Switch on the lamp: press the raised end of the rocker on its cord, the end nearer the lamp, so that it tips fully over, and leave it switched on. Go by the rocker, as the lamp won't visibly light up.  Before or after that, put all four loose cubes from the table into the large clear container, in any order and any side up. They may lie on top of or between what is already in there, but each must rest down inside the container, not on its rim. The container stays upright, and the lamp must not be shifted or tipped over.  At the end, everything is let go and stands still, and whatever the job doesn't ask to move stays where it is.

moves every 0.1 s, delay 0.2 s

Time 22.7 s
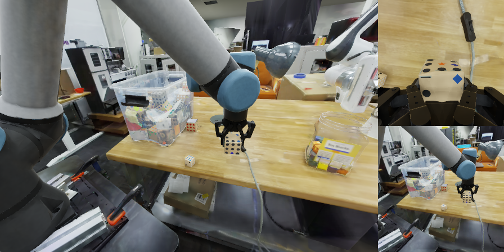C529 R539580363499600500599501485053

R474435535
R471438539501503499490
R469440541501503500490
R467443543500504500490
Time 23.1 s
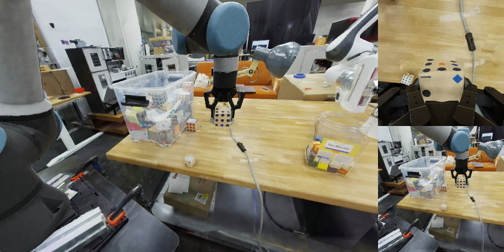C529 R530556374500600500598500482053

R466445545500503500490
R464449547500503500490
R462452548500503500490
R460456551500504500490
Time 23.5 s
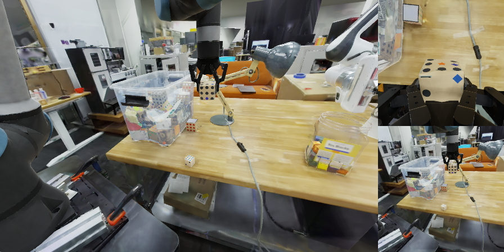C529 R518535390499600500597501477053

R459459553500504500490
R457466556500504500490
R455472557500503500490
R454486559500503500490
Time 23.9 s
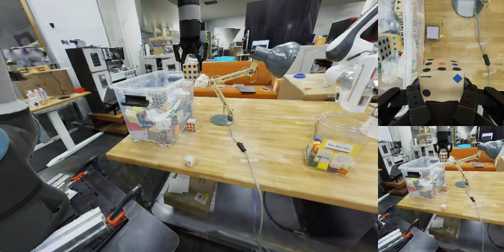C529 R503519409499600500596501473053

R454497559500503500490
R458519555500503500490
R461533549500503500490
R470553539
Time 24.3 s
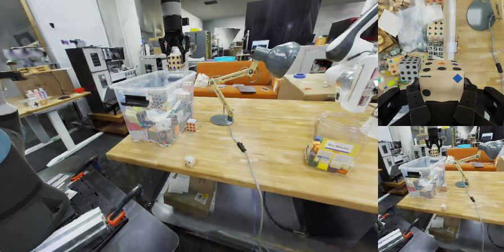C529 R487514430500600500595500469053

R475564531499502501490
R484575520
R488576514499502501490
R493565507
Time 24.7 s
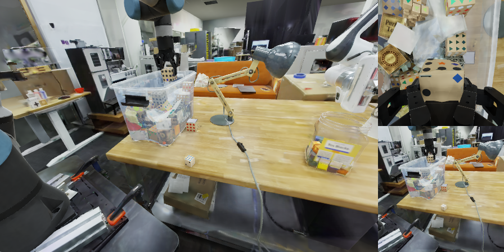C529 R476532444500600500594500466053

R495553504
R497536501
R498528500
R499515499
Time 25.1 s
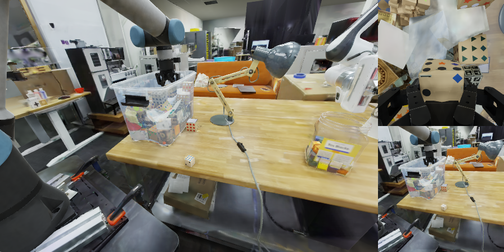C529 R474553447500600500594500465053

R499509499
R499505499
R499505499
R499503500
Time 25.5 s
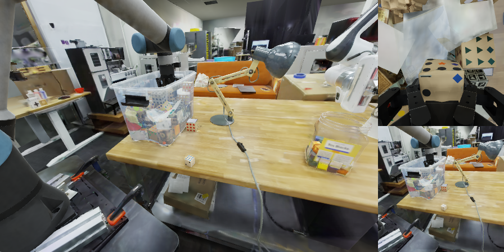C529 R474558447500600500594500465053

hold
hold
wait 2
R500500500500500500519
R500500500500500500519
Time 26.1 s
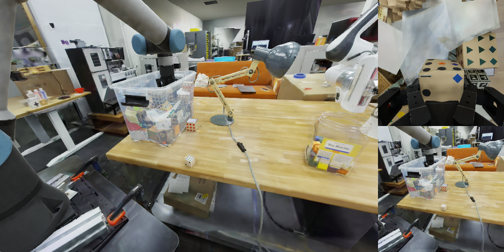C529 R474559447499600500594501465053

R500489500500500500519
R501477500500500500513
R506454498500500500514
R511440496501500500513
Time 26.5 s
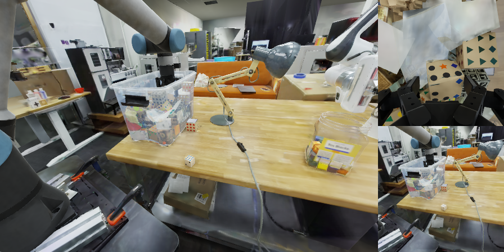C529 R474557446499600499594501465071

R523429491499509502513
R531429488498517505500
R544438483496526508500
R550448480496528510500
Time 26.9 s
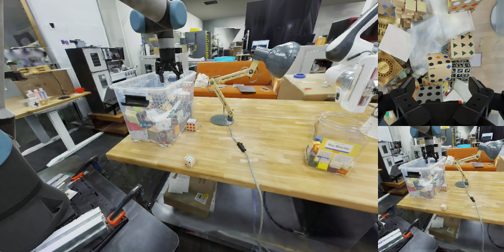C529 R478537444497600498592502460084

R555471477495529510500
R556487478495529510500
R553515479495531511500
R551530480494534512500
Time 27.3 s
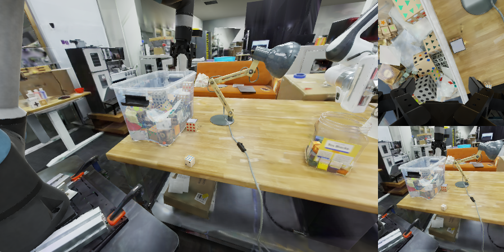C529 R496522437483598495572509431084

R541550483494536513500
R534558487493536513500
R521568492494536513500
R514572494493536513500
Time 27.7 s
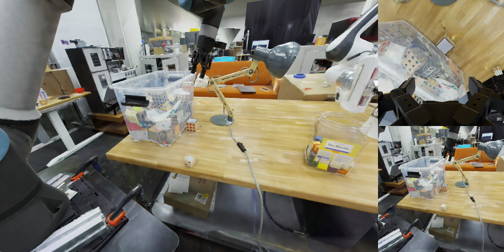C529 R512534431467594499535511407084

R502575498494534513500
R496575500494531512500
R488570503496524509500
R484564504496519507500
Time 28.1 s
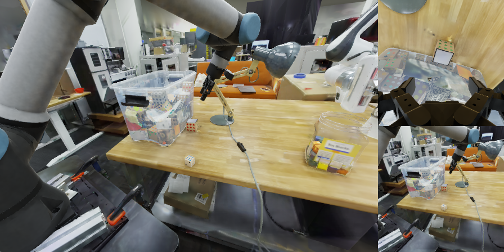C529 R516560430453588509490506401084

R484546504498510503500
R486533503499504502500
R493515501
R497507500
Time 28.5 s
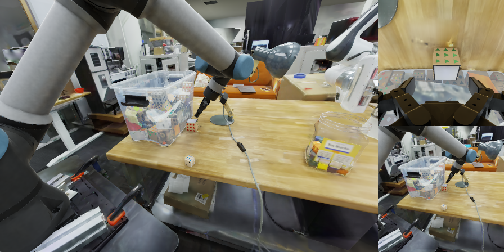C529 R510581432449585516470500405084

hold
hold
R495510499500499500500
R490518498500497500500
R483530500500497500500
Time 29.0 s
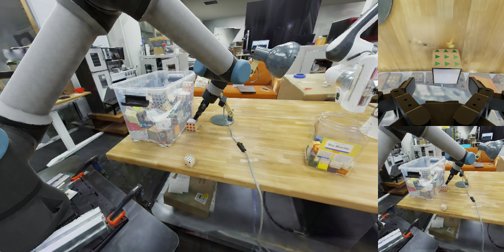C529 R509584432449585516470500405084

R480535502
R482531503
R486523502
R494509501500499500460
